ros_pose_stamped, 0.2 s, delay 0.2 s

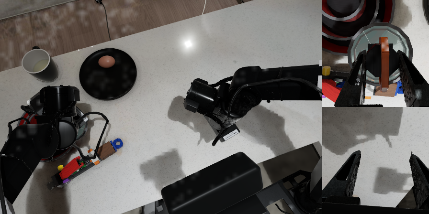R 262 -142 106, 2 1 -100, -99 -10 -2, 60. L 425 224 125, 43 16 -89, 36 -93 0, 36. Camera 186 51 718, 29 -13 -95, -41 -91 0
right_pose: {position: {x: 0.2623, y: -0.1418, z: 0.1062}, orientation: {x: -0.741, y: 0.671, z: -0.005, w: 0.008}}
right_gripper: {position: 0.0596}
left_pose: {position: {x: 0.4253, y: 0.2238, z: 0.1246}, orientation: {x: -0.956, y: -0.176, z: -0.232, w: 0.043}}
left_gripper: {position: 0.0359}

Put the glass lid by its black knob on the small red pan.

right_pose: {position: {x: 0.2622, y: -0.1417, z: 0.1061}, orientation: {x: -0.741, y: 0.671, z: -0.005, w: 0.008}}
right_gripper: {position: 0.0598}
left_pose: {position: {x: 0.4512, y: 0.2715, z: 0.1235}, orientation: {x: -0.932, y: -0.271, z: -0.230, w: 0.073}}
left_gripper: {position: 0.0000}
